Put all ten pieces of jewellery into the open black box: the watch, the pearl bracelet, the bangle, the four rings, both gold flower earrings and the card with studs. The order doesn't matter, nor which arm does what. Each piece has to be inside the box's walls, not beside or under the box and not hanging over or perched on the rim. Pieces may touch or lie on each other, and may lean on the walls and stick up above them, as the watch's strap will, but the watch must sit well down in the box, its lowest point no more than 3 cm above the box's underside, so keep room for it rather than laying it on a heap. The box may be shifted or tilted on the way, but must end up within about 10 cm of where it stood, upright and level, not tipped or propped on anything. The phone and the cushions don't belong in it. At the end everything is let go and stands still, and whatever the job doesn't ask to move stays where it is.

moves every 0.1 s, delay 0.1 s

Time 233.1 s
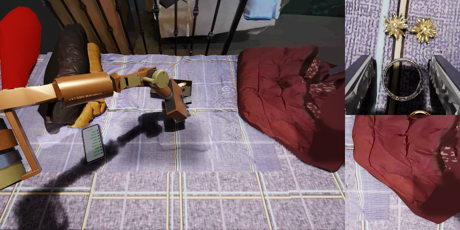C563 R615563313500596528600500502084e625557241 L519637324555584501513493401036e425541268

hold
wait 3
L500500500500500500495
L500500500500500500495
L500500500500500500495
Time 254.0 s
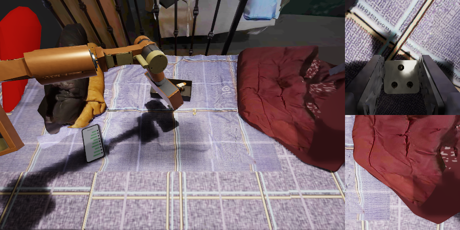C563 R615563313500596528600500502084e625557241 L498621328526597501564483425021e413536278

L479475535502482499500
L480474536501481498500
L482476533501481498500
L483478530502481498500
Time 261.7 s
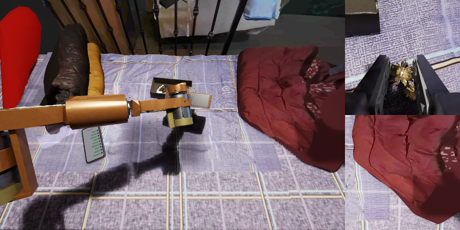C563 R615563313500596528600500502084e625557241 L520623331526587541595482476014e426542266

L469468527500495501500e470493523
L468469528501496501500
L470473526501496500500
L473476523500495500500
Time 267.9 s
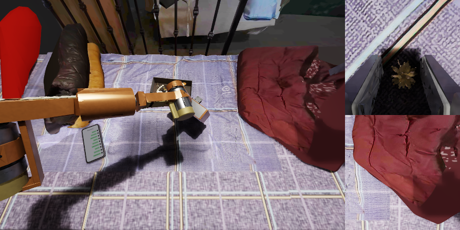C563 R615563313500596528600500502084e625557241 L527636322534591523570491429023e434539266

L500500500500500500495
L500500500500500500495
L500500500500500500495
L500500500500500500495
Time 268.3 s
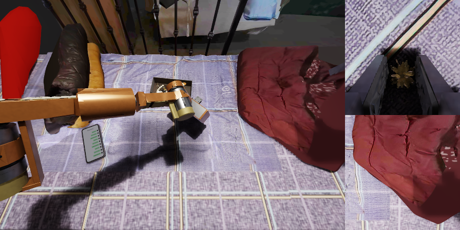C563 R615563313500596528600500502084e625557241 L527636322534591523570491429015e434539266

L500500500500500500495
L500500500500500500495
L500500500500500500495
L500500500500500500509
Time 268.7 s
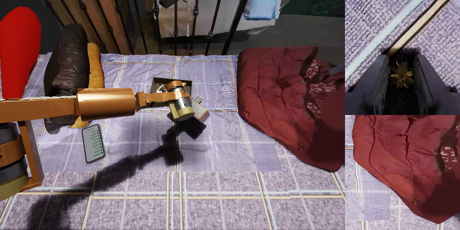C563 R615563313500596528600500502084e625557241 L527636322534591523570491429014e433539266

L497493503
L493485506
L484478514500493500500e476497518
L476474521500486500500e473497519
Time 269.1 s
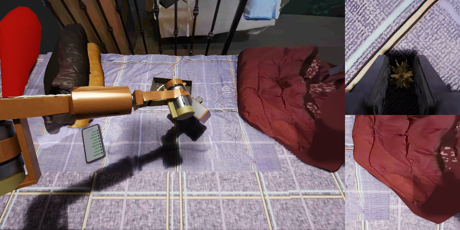C563 R615563313500596528600500502084e625557241 L524631323534591523574490433015e429539268

L470470527500485501500
L469470528500484500500
L468470530501484500500
L468471528500484500500
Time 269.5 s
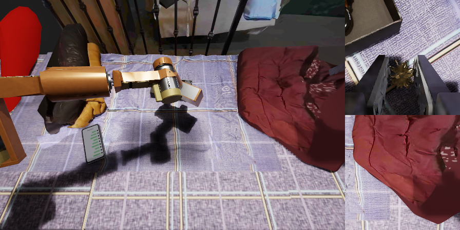C563 R615563313500596528600500502084e625557241 L511620334526592530587491452015e418537275

L469474527500484500500
L472476525500484500500
L485487514500491500500
L496496505
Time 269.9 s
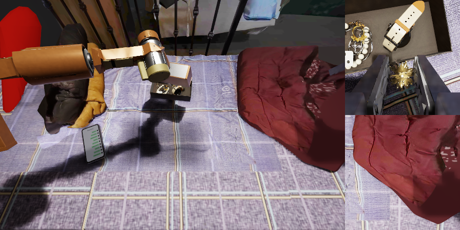C563 R615563313500596528600500502084e625557241 L500610345519592535595491471015e413536278

hold
hold
hold
L497507504e501501499
L488524515e503502497
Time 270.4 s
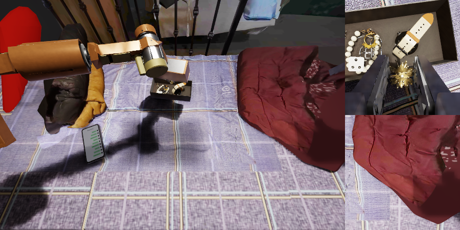C563 R615563313500596528600500502084e625557241 L501610346520591536595491470015e412536279

L476541525e504503495
L467549528e505504494
L465545525e505503495
L475529515499499501500e505502497
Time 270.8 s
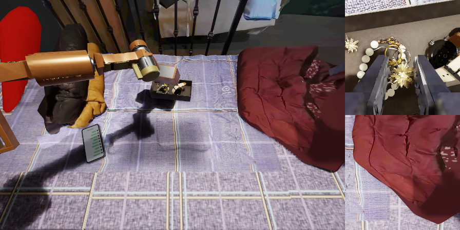C563 R615563313500596528600500502084e625557241 L487629357519591536595492470015e413537277

L490511506e503500499
hold
hold
hold
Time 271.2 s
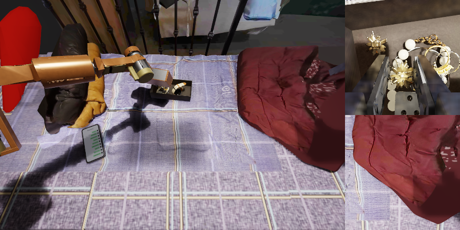C563 R615563313500596528600500502084e625557241 L484632358518592535596492472015e414538276

hold
L500499500500500500514
L500499499500500500512
L499492498
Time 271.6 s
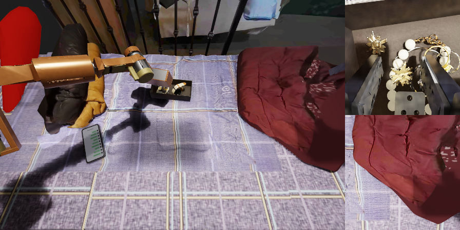C563 R615563313500596528600500502084e625557241 L485632358518592535595492471027e413538276

L499485497
L501473495
L501465494
L504461493
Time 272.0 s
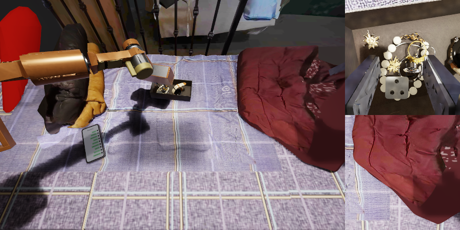C563 R615563313500596528600500502084e625557241 L486622355519592534595491471027e409537278

L507458491
L511456491501500499540
L512457491501499500540
L513461491500500500533
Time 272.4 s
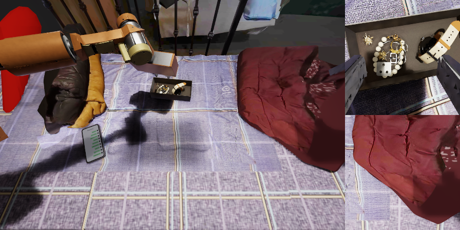C563 R615563313500596528600500502084e625557241 L490604350519592534595491471067e406535280

L514464493500500500513
L507481496
L502494499
hold
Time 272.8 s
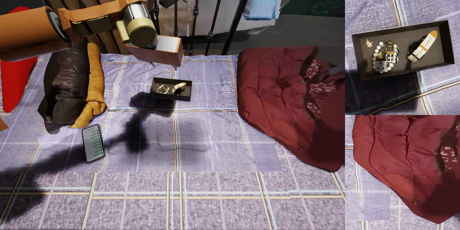C563 R615563313500596528600500502084e625557241 L494593350519591536595492471080e407533283

hold
hold
hold
hold
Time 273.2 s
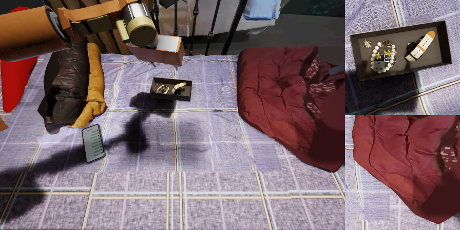C563 R615563313500596528600500502084e625557241 L494594350519591536595492471080e407533283

hold
hold
hold
hold
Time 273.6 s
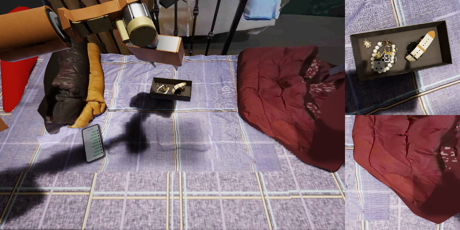C563 R615563313500596528600500502084e625557241 L494594350519592536595492471080e407533283

hold
hold
hold
hold
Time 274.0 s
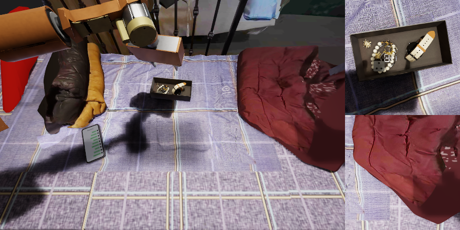C563 R615563313500596528600500502084e625557241 L494594350519592536595492471080e407533283

done
